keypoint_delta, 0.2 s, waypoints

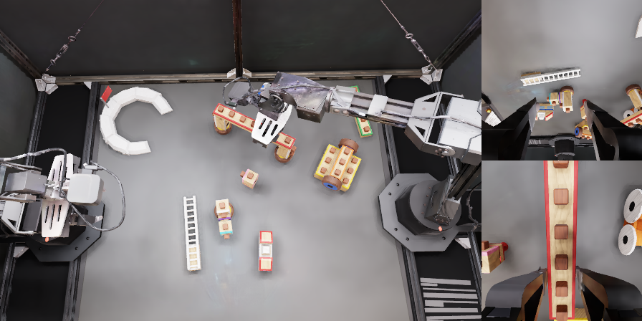R 70 810 340, -8 100 3, 46 1 89, 31. L -294 692 136, 41 91 1, 0 -1 100, 51. Camera 925, -1 95 31, 100 1 0

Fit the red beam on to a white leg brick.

R502500501509499529481499475 L503501500497499508500500499
